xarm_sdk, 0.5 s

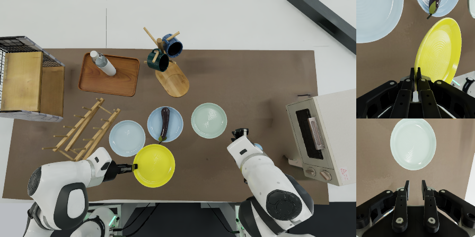R 448 -233 196, 42 -2 -91, 91 -5 42, 27. L 321 183 135, -4 -53 -85, 10 -85 52, 6. Camera 444 -6 866, 12 0 -99, 0 -100 0
right.set_servo_cartesian([448.3, -232.9, 196.4, 155.4, -0.1, 86.9])
right.set_gripper_position(258)
left.set_servo_cartesian([320.7, 183.1, 135.0, 148.5, 5.2, 3.6])
left.set_gripper_position(60)

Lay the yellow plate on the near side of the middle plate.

right.set_servo_cartesian([448.1, -233.0, 196.4, 155.4, -0.1, 86.9])
right.set_gripper_position(266)
left.set_servo_cartesian([315.0, 125.8, 82.5, 140.0, 3.1, -5.7])
left.set_gripper_position(0)
